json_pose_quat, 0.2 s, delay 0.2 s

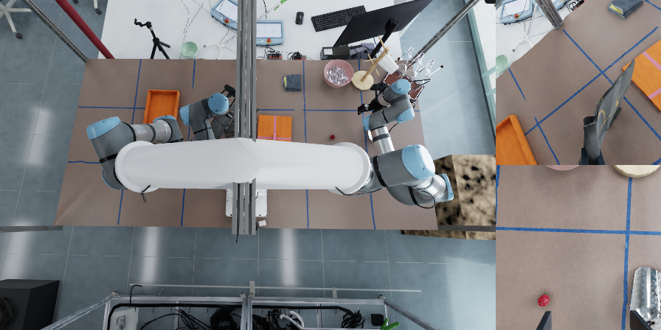R 465 -706 227, 2 9 -100, 5 -99 -9, 87. L 384 118 432, 36 6 -93, -58 -77 -27, 12. Camera -175 -30 1576, 23 1 -97, 1 -100 -1
{"right": {"position": [0.465, -0.706, 0.227], "rotation": [0.047, -0.999, -0.022, -0.013], "gripper": 0.087}, "left": {"position": [0.384, 0.118, 0.432], "rotation": [0.090, -0.926, 0.329, -0.164], "gripper": 0.012}}

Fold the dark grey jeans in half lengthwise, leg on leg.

{"left": {"position": [0.481, 0.169, 0.328], "rotation": [0.052, -0.970, 0.227, -0.070], "gripper": 0.000}}
